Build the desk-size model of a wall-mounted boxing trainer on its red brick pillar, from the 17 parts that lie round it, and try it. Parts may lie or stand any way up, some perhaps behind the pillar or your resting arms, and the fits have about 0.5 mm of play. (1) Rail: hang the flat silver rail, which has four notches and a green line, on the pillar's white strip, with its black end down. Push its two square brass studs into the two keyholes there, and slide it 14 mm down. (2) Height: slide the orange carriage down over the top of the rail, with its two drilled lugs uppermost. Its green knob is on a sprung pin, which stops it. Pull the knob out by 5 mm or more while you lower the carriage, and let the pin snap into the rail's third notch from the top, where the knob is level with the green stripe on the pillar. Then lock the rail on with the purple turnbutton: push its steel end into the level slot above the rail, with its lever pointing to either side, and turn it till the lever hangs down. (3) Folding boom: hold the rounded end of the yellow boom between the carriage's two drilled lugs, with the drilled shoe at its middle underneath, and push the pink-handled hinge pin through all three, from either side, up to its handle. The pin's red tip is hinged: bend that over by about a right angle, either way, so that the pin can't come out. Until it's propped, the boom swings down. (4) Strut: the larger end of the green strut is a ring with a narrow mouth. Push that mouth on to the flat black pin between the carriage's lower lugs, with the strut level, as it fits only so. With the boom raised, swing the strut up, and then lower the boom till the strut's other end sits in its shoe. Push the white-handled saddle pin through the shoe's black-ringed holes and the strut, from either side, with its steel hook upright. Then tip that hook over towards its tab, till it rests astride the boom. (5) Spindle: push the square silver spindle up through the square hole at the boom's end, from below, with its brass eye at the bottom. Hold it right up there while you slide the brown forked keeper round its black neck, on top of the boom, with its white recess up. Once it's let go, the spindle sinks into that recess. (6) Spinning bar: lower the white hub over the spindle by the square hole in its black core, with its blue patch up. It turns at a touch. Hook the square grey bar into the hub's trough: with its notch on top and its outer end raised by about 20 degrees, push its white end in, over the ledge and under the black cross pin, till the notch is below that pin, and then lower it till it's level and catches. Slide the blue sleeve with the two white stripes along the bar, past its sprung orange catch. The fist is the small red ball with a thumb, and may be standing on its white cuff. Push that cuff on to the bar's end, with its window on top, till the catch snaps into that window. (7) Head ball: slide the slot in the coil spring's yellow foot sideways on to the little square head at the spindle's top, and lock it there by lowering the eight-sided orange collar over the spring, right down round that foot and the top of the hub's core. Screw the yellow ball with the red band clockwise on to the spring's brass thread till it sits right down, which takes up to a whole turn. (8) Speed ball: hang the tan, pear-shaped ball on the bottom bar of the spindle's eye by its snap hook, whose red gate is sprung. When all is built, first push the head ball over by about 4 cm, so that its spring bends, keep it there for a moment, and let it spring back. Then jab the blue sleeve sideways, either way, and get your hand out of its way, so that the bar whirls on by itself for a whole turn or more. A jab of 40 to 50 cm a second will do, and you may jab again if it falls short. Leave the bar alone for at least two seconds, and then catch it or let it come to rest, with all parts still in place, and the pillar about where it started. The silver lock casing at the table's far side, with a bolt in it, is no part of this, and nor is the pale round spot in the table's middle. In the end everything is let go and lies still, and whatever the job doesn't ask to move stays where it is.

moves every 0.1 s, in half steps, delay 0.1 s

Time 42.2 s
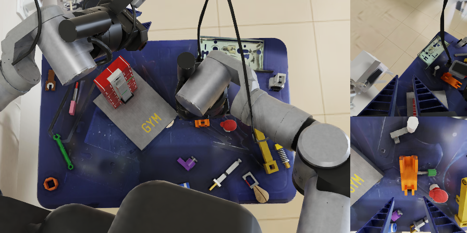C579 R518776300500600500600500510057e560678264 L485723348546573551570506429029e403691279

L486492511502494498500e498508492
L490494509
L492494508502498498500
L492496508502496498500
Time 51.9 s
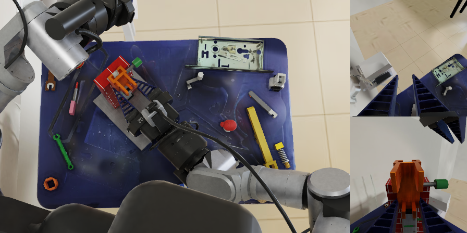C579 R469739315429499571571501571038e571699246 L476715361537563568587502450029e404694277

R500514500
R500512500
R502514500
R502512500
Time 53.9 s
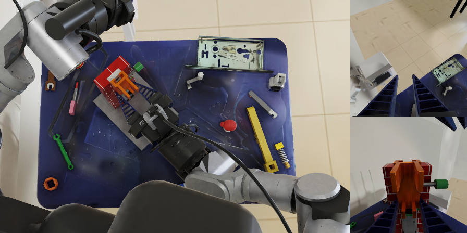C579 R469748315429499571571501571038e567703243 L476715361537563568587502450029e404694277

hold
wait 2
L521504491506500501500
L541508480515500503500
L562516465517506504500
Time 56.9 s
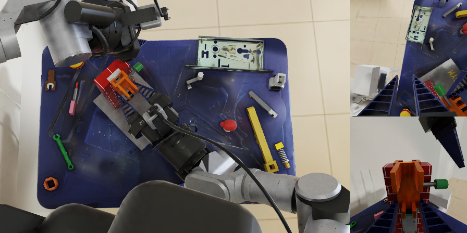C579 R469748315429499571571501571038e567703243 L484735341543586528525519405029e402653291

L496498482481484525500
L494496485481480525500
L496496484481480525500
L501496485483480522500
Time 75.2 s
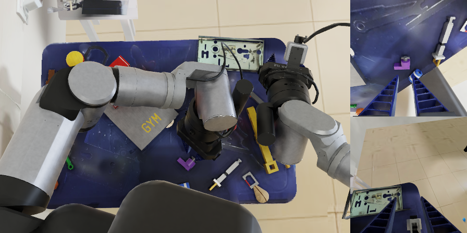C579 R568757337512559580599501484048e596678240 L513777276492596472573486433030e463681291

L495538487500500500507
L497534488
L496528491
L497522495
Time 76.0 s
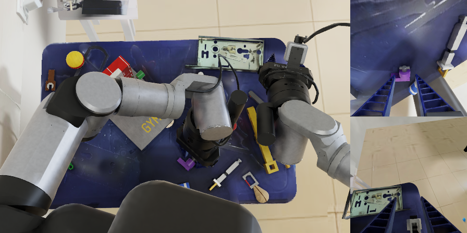C579 R568757337512559580599501484048e596678240 L512786273493596472573486433040e464686288

L499512496
L499514496
L499512496
L499508496
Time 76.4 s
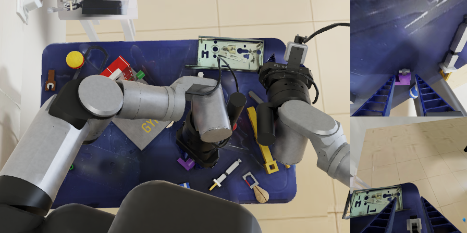C579 R568757337512559580599501484048e596678240 L512789273493596472573486433040e464687287

L500504498
hold
hold
hold
L500500500500500500460
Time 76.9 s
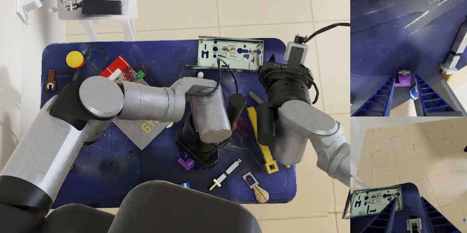C579 R568757337512559580599501484048e596678240 L512789273493596472573486433040e464688287

L500500500500500500460
L500500500500500500476
L500500500500500500479
L500500500500500500479
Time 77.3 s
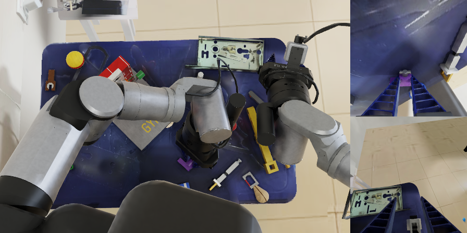C579 R568757337512559580599501484048e596678240 L512789273493596472573486433022e464688287

L500500500500500500479
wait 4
R490496494501492496483 L500488500
R483492488500486492483 L500474500
R468490478501478487491 L501452512502498500490
R462484476502472483500 L503436520502494498490
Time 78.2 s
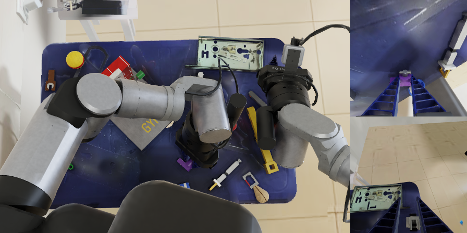C579 R566756336509558581600496491032e597677239 L511786273493596472573486433022e463686289

R471492480499480488500 L502450518502494498490
R476490485502482489500 L502456526502490498490
R473488482503480487500 L500448537501484496490
R468490477501478487500 L501440549505482495490
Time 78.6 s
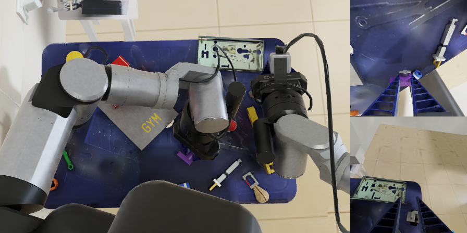C579 R561754332503557582599485507032e599675238 L511775277496596473577485438022e458680293

R478494486501486494500 L500464527503490497490
R481494488503488493500 L500464527502490498490e476490510
R474490483503482487500 L496450536501482496490e462484513
R468490477503478485500 L498440546503476493490
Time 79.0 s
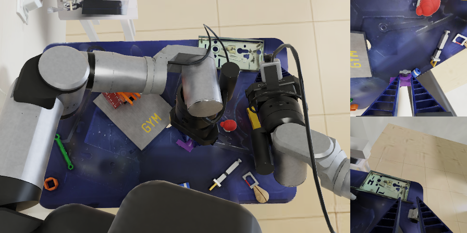C579 R557752329498555583596478518032e600673237 L511766285501597474583485447022e453675297

R481492488503486493500 L499464525501488496490
R480492484502486491500 L498462525501486496490
R471488480505480485500 L491448531501476494490
R468490478505480487500 L492448537503478493490
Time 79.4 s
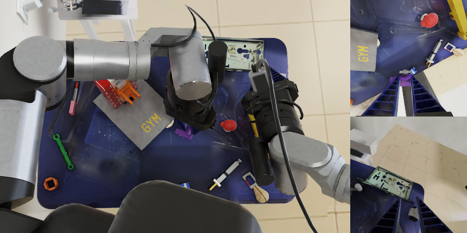C579 R552750325492554584590468529032e601672237 L510757291508597476589482459022e445670299

R468488477505478487500 L493448530501476494490
R463486472508472482500 L489440533498470492490
R473490480506482488500 L491460525501480494490
R472492478505482487500 L489464517500480492490e456494498
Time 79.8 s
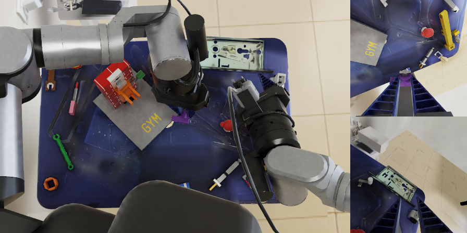C579 R546748321484551584580457541032e602671236 L508747298517596478595478476022e435665301

R463484474510472479500 L484452520498470490490e441490495
R457484467510470479500e507504486 L479446525498466490490
R457484467512472479500e507508484 L480450519495466489490
R456484467512472481500 L476456514493466489490
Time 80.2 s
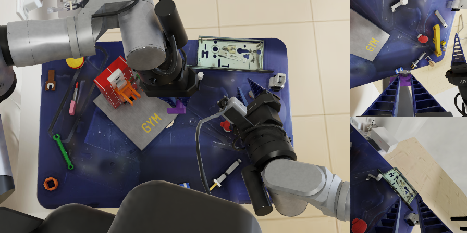C579 R539745315476548584563442551032e603671235 L504737302527594481596472498021e424662299

R457484465512472481500 L476460510493466489490
R457484467514472480500 L473466500493468489490
R457484467516472480500 L470472495493468489490
R457484467516472480500e506518480 L468480485491468488490
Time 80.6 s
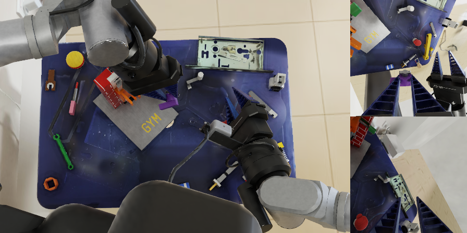C579 R531741309466544583541428555032e603671233 L499729304539591485590465525021e410658295

R457484467516474480500e505522476 L466488477491470488490
R458482469516476482500 L461500464489470488490
R458482469518474481500 L459504456487470489490e427490443
R455484465520474481500 L475504471492482494490e457498465
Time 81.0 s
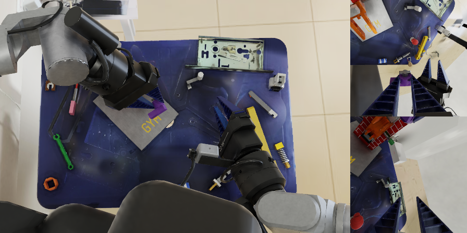C579 R523738302457540581518416551032e604674230 L491728299551586489578460548021e396655287

R455484465520474481500e501522479 L493500489
R457484465518476481500e504526472
R462482470521478483500
R458480469523476483500
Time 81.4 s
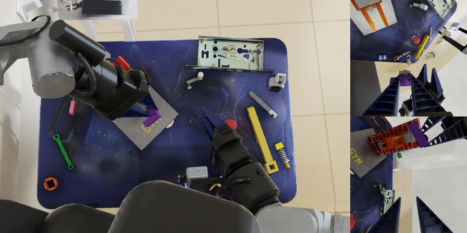C579 R514734296448535578495407538032e604677227 L490728296553584490575459552021e391655283

R457486465523476483500
R455484465523478484500e499524478
R457486467523478483500e498526474
R463482472522482487500
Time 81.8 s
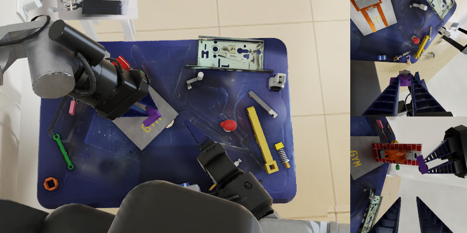C579 R506731289439529574476405518032e603680225 L489728296553584490575459552022e391654283

R468482477520484489500
R472490478516486490500
R483494488509492494500e499514480
R488494491507494496500e501516475
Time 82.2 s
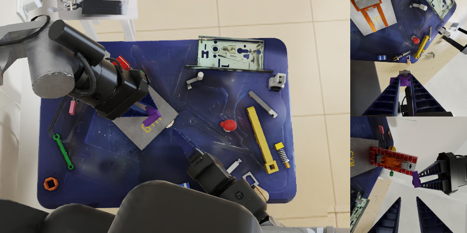C579 R500728284434525570466406502032e603682224 L489728296553584490575459552022e391654283

R490492492508496498500
R488494491507494496500
R488494491507494496500
R488494491507494496500
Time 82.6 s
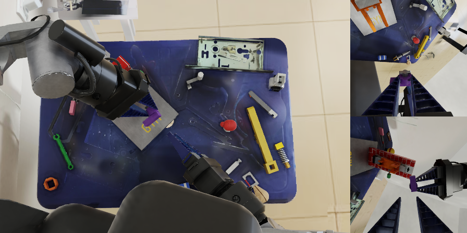C579 R498727283432523569464407495032e603684221 L489728296553584490575459552022e391654283

R488496492507496496500e499512486
R488496492507496496500e498512484
R490494494
R493496497
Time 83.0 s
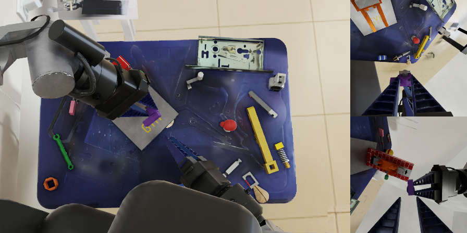C579 R496727281430522568461409490032e602686220 L489728296553584490575459552022e391654283

R496496499
R498496500
R498496500
R498496500
R498496500
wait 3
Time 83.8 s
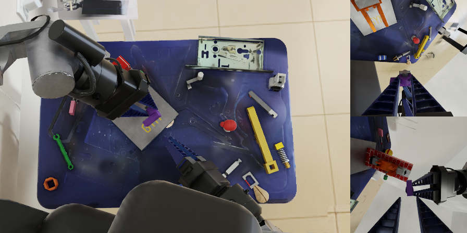C579 R495726281430522568461409489032e602686220 L489728296553584490575459552022e391654283

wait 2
R488502509502498500500
R478506519
R476508528
R477508526501500496500
R483506522
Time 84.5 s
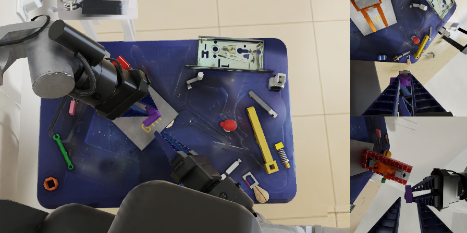C579 R491728284430522568461409489032e599689223 L489728296553584490575459552022e391654283

R486504520
R494504512
R496502509
R494504512
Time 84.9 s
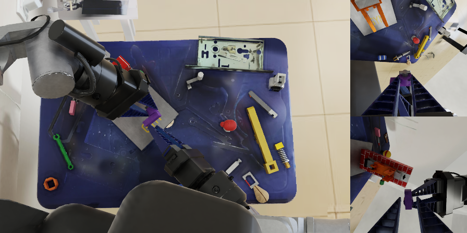C579 R488728287430522568460409489032e597691227 L489728296553584490575459552022e391654283

R493504514
R492504512
R492504512
R496502511
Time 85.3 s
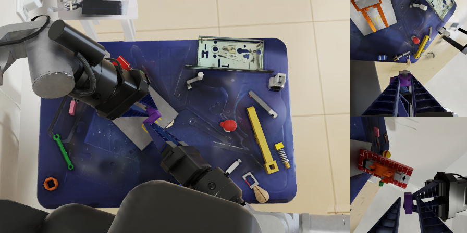C579 R486729289430522568460409489031e595692228 L489728296553584490575459552022e391654283

R499502506
Re499506494
hold
R502504502
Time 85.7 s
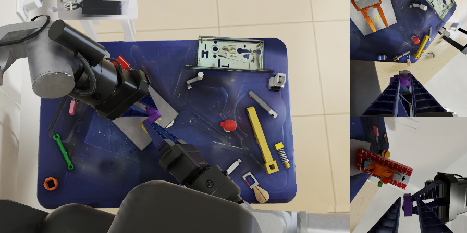C579 R485729290430522568460409488031e594692229 L489728296553584490575459552022e391654283

R502502502
hold
hold
hold
R500502500502500500469
